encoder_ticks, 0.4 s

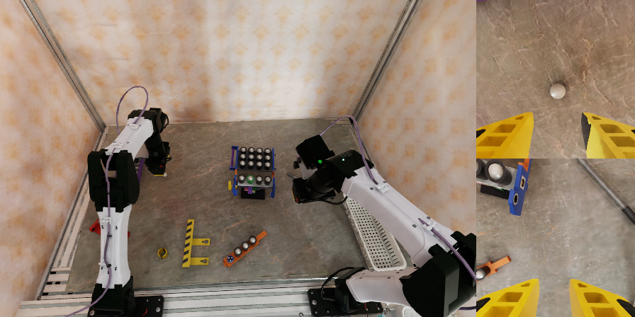R joints 23 75 67 -64 5 14, 257 -209 181, 30 4 -95, 15 -99 1, 24. L joints -2 138 122 -75 0 -91, 464 262 61, 0 0 -100, 100 -7 0, 41. Camera -119 16 833, 62 -4 -78, -5 -100 2
2308,2904,2808,1315,2102,2208,24,2027,3618,3441,1195,2048,1008,41

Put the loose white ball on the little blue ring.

2308,2904,2808,1315,2102,2208,24,2027,3627,3417,1227,2048,1008,42
